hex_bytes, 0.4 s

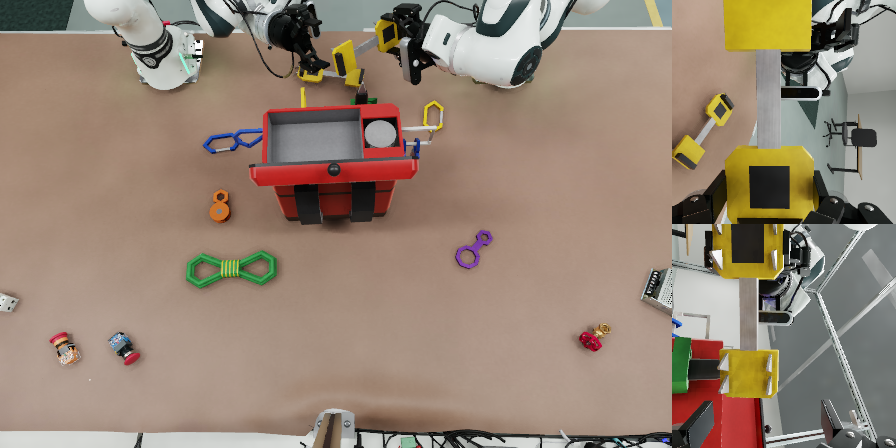R -40 699 666, 63 -40 -66, -16 -91 39, 89. L 106 719 719, -63 42 65, -20 -90 39, 71. Camera 1039, -2 94 33, 100 2 0

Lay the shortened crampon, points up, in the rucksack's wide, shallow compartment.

8057ED80480380D7E400F80880C7FC800815805A90
